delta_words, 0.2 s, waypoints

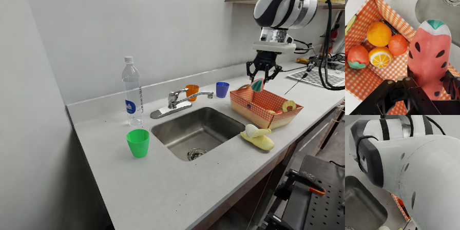R 375 264 712, -8 99 -7, -91 -4 42, 42. Camera 431, 0 51 86, 100 0 0

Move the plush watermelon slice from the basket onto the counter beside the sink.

R left 24 up 8 near 47 tipright 1 close 40
